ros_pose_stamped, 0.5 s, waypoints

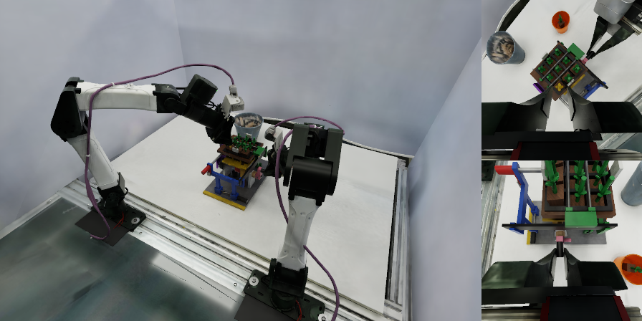R 332 -109 107, 0 87 -49, 100 -1 -1, 15. L 318 35 212, 62 -48 -62, -70 -70 -15, 34. Camera -290 -340 692, 68 37 -63, 47 -88 -1
right_pose: {position: {x: 0.3320, y: -0.1088, z: 0.1070}, orientation: {x: -0.615, y: -0.607, z: -0.355, w: 0.356}}
right_gripper: {position: 0.0153}
left_pose: {position: {x: 0.3181, y: 0.0348, z: 0.2117}, orientation: {x: 0.819, y: -0.373, z: 0.424, w: 0.102}}
left_gripper: {position: 0.0341}

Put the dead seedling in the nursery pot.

right_gripper: {position: 0.0000}
left_pose: {position: {x: 0.3214, y: 0.0338, z: 0.2046}, orientation: {x: 0.818, y: -0.375, z: 0.426, w: 0.097}}
left_gripper: {position: 0.0340}
